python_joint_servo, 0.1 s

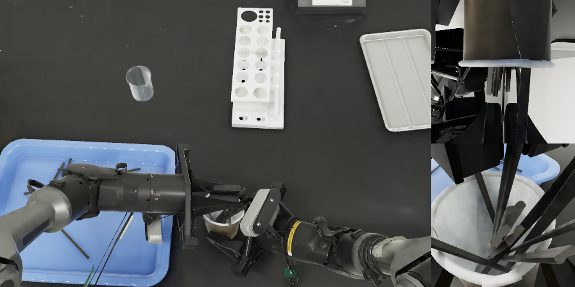R joints 31 119 -43 -44 -51 18, 311 22 44, 37 83 -41, 91 -41 -2, 54. L joints -14 109 -53 -92 61 -45, 317 13 132, 12 -93 -35, 99 13 -1, 1. Camera 5 -3 862, 48 5 -87, 4 -100 -4
right.servo_j([0.535, 2.070, -0.743, -0.765, -0.883, 0.316])
right.gripper.move(0.054)
left.servo_j([-0.251, 1.905, -0.920, -1.610, 1.067, -0.791])
left.gripper.move(0.001)

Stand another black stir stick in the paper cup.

left.servo_j([-0.251, 1.902, -0.917, -1.611, 1.069, -0.793])
left.gripper.move(0.000)
